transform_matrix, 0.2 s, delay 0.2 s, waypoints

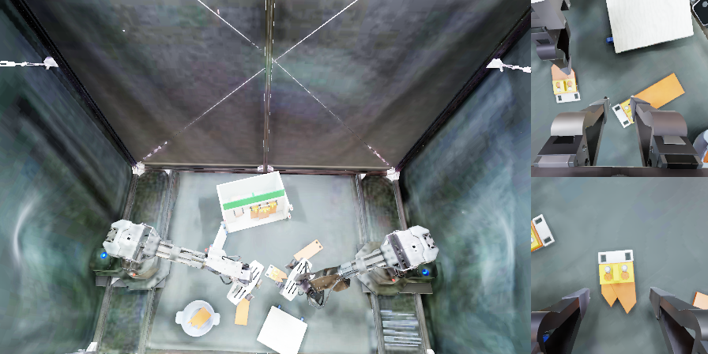R -42 -78 61, 23 42 -88, 83 -55 -4, 59. L -107 30 100, -13 -22 -97, -81 58 -2, 22. Camera -238 6 1242, 46 0 -89, 2 -100 2
right matrix: 0.500 0.835 0.231 -0.042 0.724 -0.549 0.418 -0.078 0.475 -0.042 -0.879 0.061; gripper: 0.059
left matrix: -0.570 -0.811 -0.130 -0.107 -0.781 0.584 -0.222 0.030 0.256 -0.025 -0.966 0.100; gripper: 0.022

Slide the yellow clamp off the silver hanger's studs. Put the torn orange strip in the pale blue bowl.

right matrix: 0.429 0.880 0.202 -0.051 0.799 -0.475 0.370 -0.085 0.422 0.002 -0.907 0.041; gripper: 0.061
left matrix: -0.485 -0.868 -0.107 -0.020 -0.839 0.496 -0.222 -0.024 0.246 -0.018 -0.969 0.070; gripper: 0.020
